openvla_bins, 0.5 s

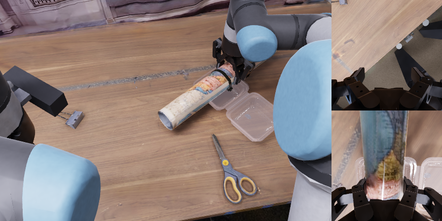R 187 -110 932, 0 56 83, 64 63 -43, 57. L -213 101 506, -1 58 81, 85 44 -30, 85. Camera 791, 0 -56 -83

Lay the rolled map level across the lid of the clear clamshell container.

128 128 128 128 128 128 255 128 128 128 128 128 128 255
